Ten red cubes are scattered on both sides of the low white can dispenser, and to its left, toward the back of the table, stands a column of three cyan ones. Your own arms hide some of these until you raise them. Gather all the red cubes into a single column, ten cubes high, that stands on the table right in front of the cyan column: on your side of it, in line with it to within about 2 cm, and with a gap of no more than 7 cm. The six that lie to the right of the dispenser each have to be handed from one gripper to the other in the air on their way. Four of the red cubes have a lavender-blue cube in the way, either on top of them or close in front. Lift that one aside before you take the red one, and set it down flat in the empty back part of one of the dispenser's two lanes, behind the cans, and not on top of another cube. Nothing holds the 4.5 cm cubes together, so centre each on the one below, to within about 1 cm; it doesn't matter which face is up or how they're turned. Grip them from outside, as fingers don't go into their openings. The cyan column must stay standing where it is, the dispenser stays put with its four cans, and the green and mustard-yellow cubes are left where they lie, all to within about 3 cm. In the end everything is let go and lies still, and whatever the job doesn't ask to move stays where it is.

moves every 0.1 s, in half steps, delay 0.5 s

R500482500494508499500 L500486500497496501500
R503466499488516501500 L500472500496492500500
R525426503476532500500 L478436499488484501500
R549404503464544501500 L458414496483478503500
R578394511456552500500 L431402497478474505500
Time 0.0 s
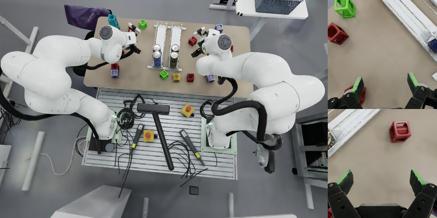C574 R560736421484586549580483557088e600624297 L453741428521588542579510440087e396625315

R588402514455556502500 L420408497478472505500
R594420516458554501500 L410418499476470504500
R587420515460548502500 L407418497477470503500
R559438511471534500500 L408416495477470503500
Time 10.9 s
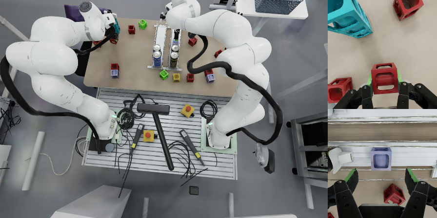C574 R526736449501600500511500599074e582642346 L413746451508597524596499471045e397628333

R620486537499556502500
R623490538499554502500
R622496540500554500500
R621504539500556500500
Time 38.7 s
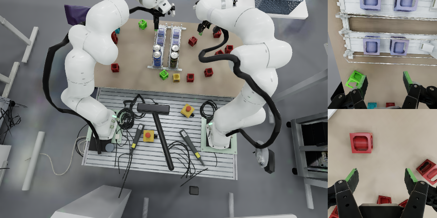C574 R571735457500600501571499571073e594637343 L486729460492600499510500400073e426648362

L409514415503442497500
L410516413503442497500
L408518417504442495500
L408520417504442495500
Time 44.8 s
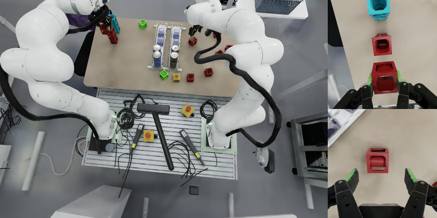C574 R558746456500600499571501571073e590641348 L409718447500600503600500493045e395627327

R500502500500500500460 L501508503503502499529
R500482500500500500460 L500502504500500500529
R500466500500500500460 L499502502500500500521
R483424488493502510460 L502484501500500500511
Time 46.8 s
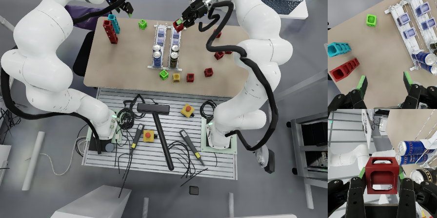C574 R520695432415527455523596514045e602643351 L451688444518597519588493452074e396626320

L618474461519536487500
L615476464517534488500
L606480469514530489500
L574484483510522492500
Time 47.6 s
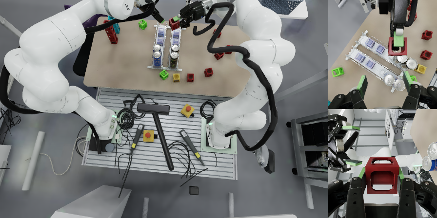C574 R515687428410508457508600503045e603641349 L500676427547585525551498414074e397625316

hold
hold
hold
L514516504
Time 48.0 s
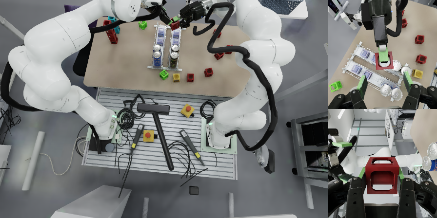C574 R515687428410508457508600503045e603641349 L508674425552582525543500410074e398625317

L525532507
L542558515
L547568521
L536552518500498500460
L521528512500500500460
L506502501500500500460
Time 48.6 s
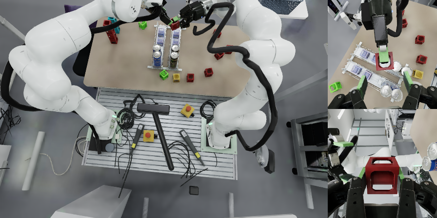C574 R515687428410509457508600503045e602641349 L510676425552582525543500410074e399626319

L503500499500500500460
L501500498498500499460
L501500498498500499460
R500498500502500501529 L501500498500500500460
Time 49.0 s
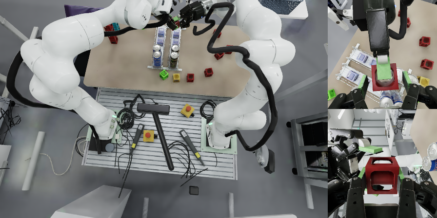C574 R515687428410508457508600503045e602641349 L517688429552582525543500410065e405626325

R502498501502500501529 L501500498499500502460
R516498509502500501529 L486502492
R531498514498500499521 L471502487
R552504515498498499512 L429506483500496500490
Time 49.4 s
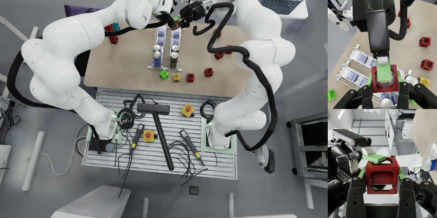C574 R515687428410508457508600503045e602641349 L518688429552582525543500410045e406626325

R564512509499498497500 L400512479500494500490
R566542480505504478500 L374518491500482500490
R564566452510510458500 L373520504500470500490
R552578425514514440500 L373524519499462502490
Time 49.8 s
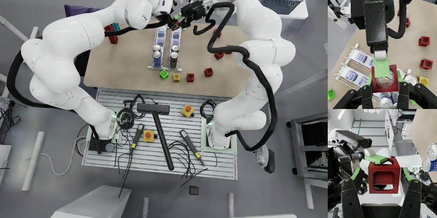C574 R516687430410509458508600503066e603641349 L517688428551582524543500410045e404626323

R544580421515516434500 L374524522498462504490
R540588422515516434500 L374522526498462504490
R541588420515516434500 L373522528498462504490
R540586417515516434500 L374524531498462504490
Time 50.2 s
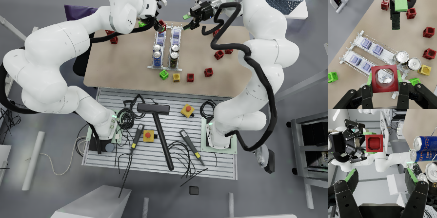C574 R530693429410518460518598504074e605639346 L495690426549582528552498415045e395626313

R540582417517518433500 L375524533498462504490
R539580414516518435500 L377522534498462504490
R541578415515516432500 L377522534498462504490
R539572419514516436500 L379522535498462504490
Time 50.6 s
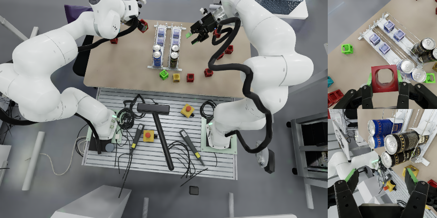C574 R539709414425561473561579509074e598627320 L469695431538584539574498433045e389627303

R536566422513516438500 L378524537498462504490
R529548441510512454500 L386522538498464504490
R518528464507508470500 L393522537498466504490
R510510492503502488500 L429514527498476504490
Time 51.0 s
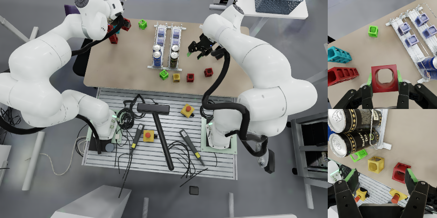C574 R548726396460591489591541507074e591625293 L443700438525585546590498457045e390627299

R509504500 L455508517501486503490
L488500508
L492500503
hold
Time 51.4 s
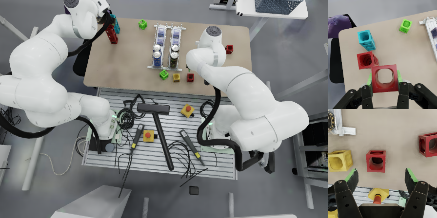C574 R554738381496600500600504499074e585629274 L418705446510586549599498483045e394627300

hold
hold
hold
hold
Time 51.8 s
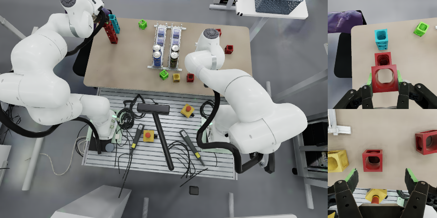C574 R555738381499600500600501499074e584630273 L409707449505586550600499492045e395626302

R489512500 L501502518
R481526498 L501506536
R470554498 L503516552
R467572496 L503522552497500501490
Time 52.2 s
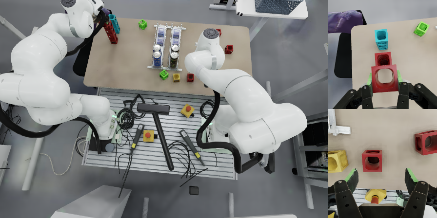C574 R555738381500600500600500499074e584630273 L409707449505586550600499492045e395626303

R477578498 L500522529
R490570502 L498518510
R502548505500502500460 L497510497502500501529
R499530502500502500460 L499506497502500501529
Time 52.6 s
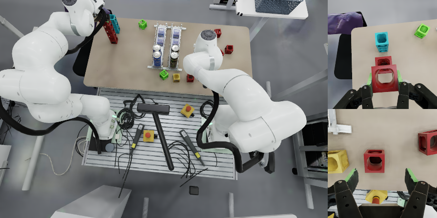C574 R553742380501600500600499499074e584630276 L410708453504586550600499492045e396626307

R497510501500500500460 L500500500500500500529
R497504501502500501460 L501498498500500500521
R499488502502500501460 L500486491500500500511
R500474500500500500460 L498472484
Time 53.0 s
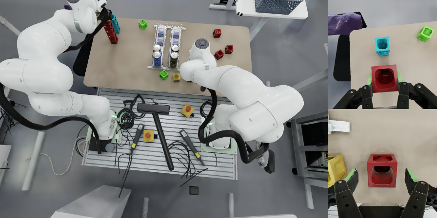C574 R550756380500600500600500499072e583627285 L410712458504587549600500492045e396625315

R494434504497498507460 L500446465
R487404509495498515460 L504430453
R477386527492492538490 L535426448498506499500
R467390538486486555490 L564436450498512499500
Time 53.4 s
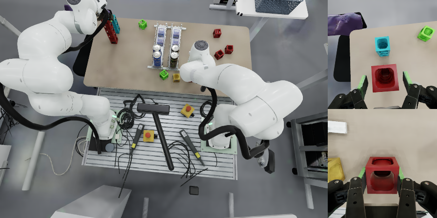C574 R549758380500600500600500499045e583627288 L410712458504587550600500492073e396625314

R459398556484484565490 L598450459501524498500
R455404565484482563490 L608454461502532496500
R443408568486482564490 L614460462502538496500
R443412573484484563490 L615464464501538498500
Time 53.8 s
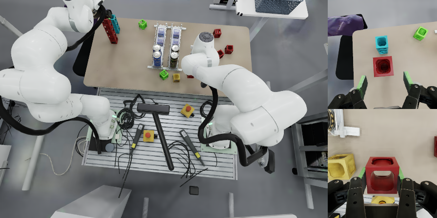C574 R548743382492600499600508500045e585627282 L411701452504586550600500491074e395626305

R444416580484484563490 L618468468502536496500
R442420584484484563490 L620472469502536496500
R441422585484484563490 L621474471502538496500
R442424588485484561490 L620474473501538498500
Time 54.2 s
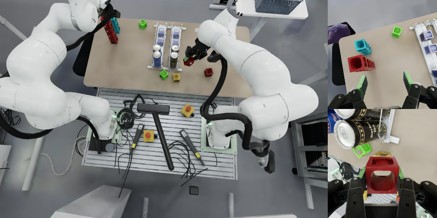C574 R539721394451586486586550509045e593625293 L431690443514586550596500472074e393627297

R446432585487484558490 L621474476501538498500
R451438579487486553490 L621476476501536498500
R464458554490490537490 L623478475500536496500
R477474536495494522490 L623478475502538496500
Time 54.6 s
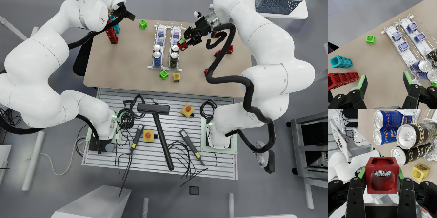C574 R527703410420553471553584509045e597627318 L456683436529584545585500447074e390627298

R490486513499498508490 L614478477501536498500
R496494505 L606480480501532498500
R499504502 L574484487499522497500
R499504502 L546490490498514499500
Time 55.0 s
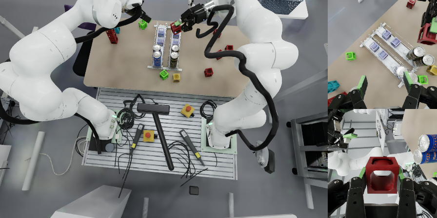C574 R517690425410515458514599504045e599637343 L482679430541583537567500426074e392626306

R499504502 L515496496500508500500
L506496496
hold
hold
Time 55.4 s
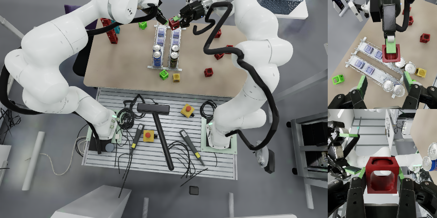C574 R515687428410509456508600504045e599641349 L505675426550582527547501412074e397625315

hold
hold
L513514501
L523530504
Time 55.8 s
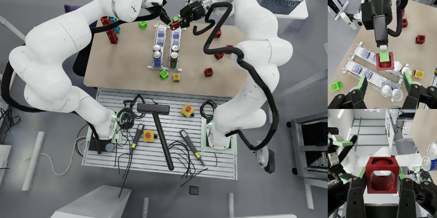C574 R515687428410508456508600503045e599641349 L508674425551582525543500410074e399625317

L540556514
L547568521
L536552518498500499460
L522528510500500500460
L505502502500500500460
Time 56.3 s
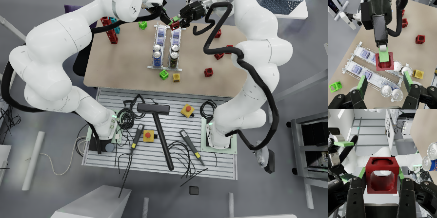C574 R515687429410508457508600503045e599641349 L509676425552582525543500410074e400626318

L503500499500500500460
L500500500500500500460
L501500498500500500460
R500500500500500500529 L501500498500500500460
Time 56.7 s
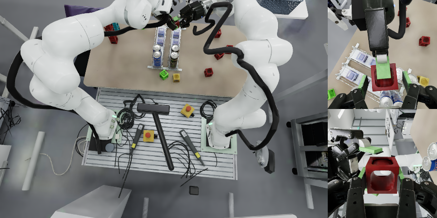C574 R515687429410508457508600503045e599641349 L517688428552582524543500410065e405626324

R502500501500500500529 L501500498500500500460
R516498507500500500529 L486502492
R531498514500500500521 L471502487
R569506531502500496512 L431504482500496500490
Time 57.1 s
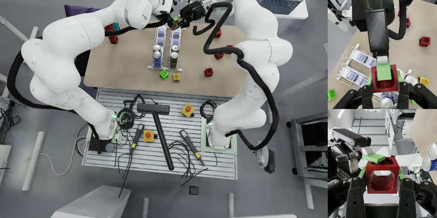C574 R515687429410508457508600503045e599641350 L517688429552582524543500410045e406626325

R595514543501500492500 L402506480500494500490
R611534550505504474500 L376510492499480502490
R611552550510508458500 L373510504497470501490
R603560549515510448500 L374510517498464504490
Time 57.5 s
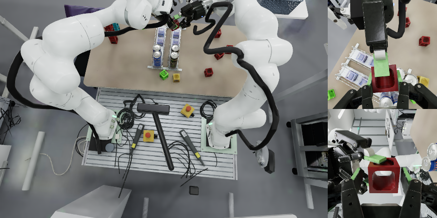C574 R516687430410508457508600503066e600642350 L516688428552582524543500410045e404626323

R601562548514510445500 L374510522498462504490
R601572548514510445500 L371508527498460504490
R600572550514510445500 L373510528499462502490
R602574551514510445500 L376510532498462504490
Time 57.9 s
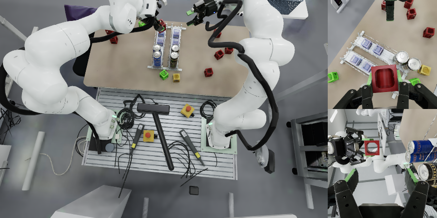C574 R536692440410521461520598505074e605645354 L495689426549583529552499415045e395626312

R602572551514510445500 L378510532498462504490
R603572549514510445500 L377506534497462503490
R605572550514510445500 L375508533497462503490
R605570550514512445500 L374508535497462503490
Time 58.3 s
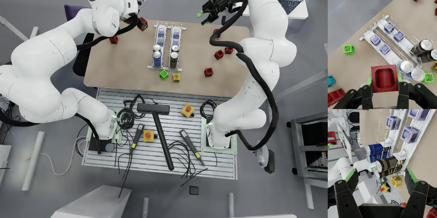C574 R558706450423558472557581512074e605644353 L469691431538584539574498433045e390627302

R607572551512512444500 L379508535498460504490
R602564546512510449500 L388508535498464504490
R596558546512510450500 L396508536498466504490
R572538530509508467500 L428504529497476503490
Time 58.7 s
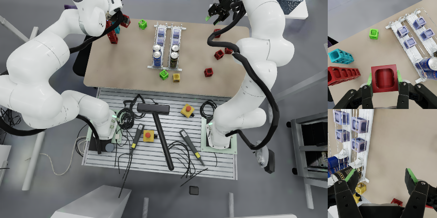C574 R579721462451586485585551513074e603645354 L443693439525585547590498456045e391628297

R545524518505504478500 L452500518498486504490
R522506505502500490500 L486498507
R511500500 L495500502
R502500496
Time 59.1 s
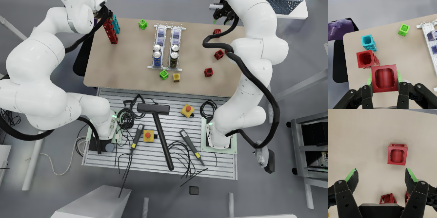C574 R601735472486599497599514508074e599648357 L418695445510586550599499483045e394627297

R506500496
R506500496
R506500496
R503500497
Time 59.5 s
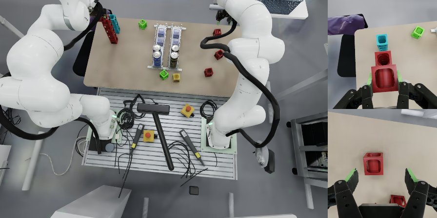C574 R608739476499600501600500506074e598650359 L409695449504587550600500492045e395627299

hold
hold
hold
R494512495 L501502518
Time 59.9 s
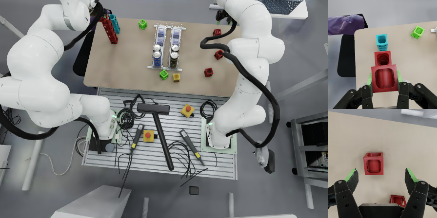C574 R608739476500600501600500506074e598650359 L410695449504587550600500492045e395627299

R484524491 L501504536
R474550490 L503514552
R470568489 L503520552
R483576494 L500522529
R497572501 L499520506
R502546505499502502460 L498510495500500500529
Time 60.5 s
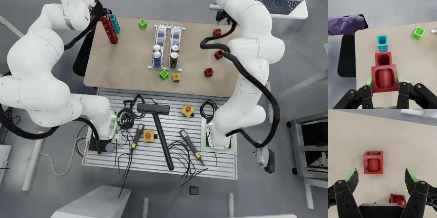C574 R608741475500600500600500507074e597649359 L410696451504587550600500492045e396627301

R498526504499502502460 L500504496501500498529
R497506503499500502460 L499500497500500500529
R497502501500500500460 L499500497500500500521
R499488502500500500460 L499484487500500500511
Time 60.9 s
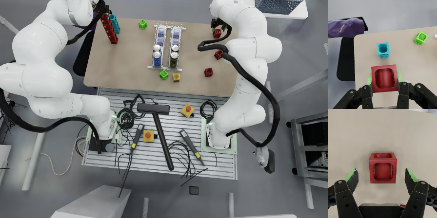C574 R604754473501600500600499507074e595650359 L410700459504587549600500492045e396625311

R499472502502500501460 L498468479
R484436493500500504460 L505442460
R466412482496500509460 L509428451
R436404467493496525490 L551430446500510500500
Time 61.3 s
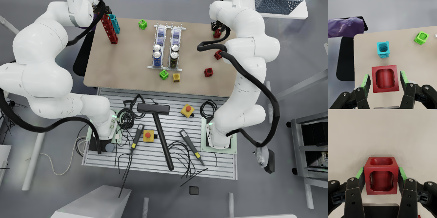C574 R604759473500600500600500506048e595652361 L410701459504587550600500492068e396626310

R419412461490492537490 L585442448501520498500
R412424456488490545490 L620464453502532496500
R408428456487490547490 L622470459502540496500
R402430455488490550490 L627476461502542496500
